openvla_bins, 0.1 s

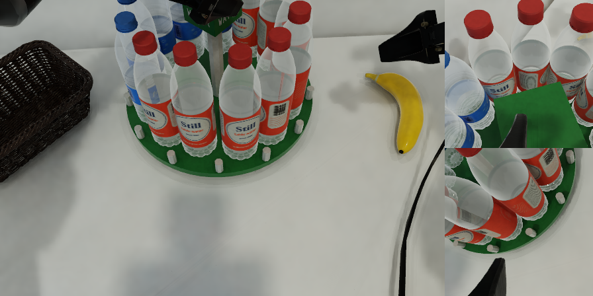R 244 -129 468, -50 4 87, 84 -21 50, 100. L -13 -214 491, 65 -8 76, 58 70 -42, 83. Camera 587, -4 -54 -84

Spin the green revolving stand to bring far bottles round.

128 128 128 128 128 128 255 127 126 129 129 127 124 215
